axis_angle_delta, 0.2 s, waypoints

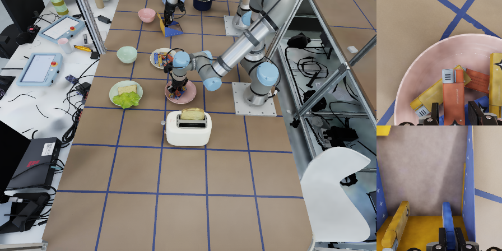R 589 -216 78, 24 9 -97, -35 94 0, 12. L 488 363 42, 8 -18 -98, -79 -61 5, 38. Camera 456 1138 999, -4 -49 -87, -100 -1 5

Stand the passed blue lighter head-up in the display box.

right position: -0.1 0.1 -0.2; gripper: 2.7
left position: 0.0 -0.2 -0.4; gripper: 0.0
